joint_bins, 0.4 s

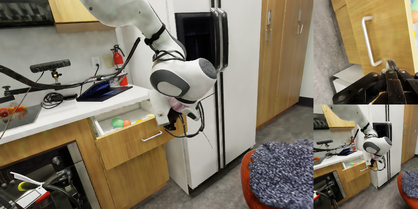R joints -31 36 18 -111 46 126 -26, 594 12 94, 8 73 -68, 36 61 70, 0. Camera 186 -446 389, 62 72 -32, 71 -69 -15

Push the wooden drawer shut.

126 160 131 153 140 127 122 0
